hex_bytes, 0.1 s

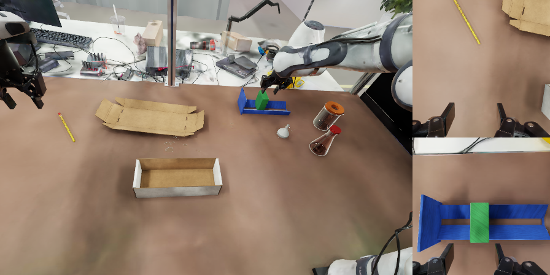R 379 566 798, -2 97 25, 100 0 8, 57. L -430 418 413, 0 100 0, 99 0 16, 59. Camera 717, 10 76 64, 99 -13 0

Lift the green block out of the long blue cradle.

82081580880080080057880080080080080080050D
